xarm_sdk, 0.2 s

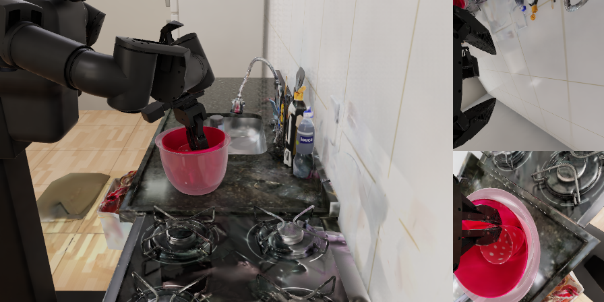R 378 10 237, 20 12 -97, -60 80 -2, 4. L 342 295 523, 66 -60 45, -50 10 86, 94. Camera 457 -1094 747, -1 91 -41, 100 1 0
right.set_servo_cartesian([377.9, 9.9, 237.1, -179.0, 13.3, -143.1])
right.set_gripper_position(40)
left.set_servo_cartesian([342.1, 294.6, 523.5, 62.3, -13.5, 54.6])
left.set_gripper_position(849)

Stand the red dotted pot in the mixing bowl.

right.set_servo_cartesian([377.0, 10.2, 237.1, -179.3, 13.1, -143.1])
right.set_gripper_position(164)
left.set_servo_cartesian([342.1, 294.8, 523.5, 62.3, -13.5, 54.6])
left.set_gripper_position(850)
